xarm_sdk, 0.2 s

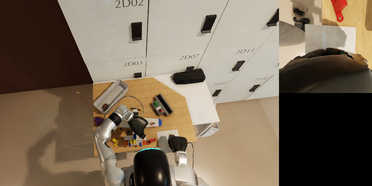R 189 -150 48, 16 35 -92, 98 6 20, 0, tips -27 81 126, -24 86 121, -56 43 54. L 254 35 143, 9 -3 -100, -80 -60 -5, 39, tips 8 61 131, 5 106 133, 43 42 58. Camera -32 39 1115, 47 -3 -88, -7 -100 0
right.set_servo_cartesian([189.2, -150.2, 48.2, 168.0, -19.3, 97.6])
right.set_gripper_position(0)
right.move_thumb(-26.8, 81.1, 125.9)
right.move_index(-24.2, 86.4, 121.1)
right.move_middle(-56.1, 42.6, 53.6)
left.set_servo_cartesian([254.2, 34.7, 142.7, -176.9, -4.2, -53.5])
left.set_gripper_position(345)
left.move_thumb(7.9, 61.1, 130.7)
left.move_index(5.1, 105.7, 133.4)
left.move_middle(43.2, 41.5, 58.2)

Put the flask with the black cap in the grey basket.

right.set_servo_cartesian([189.2, -150.1, 48.3, 168.1, -19.3, 97.6])
right.move_thumb(-26.8, 81.0, 125.9)
right.move_index(-24.4, 86.9, 121.3)
left.set_servo_cartesian([244.8, 36.6, 137.5, -178.6, -1.9, -55.1])
left.set_gripper_position(322)
left.move_thumb(7.9, 60.9, 130.8)
left.move_index(5.1, 105.5, 133.3)
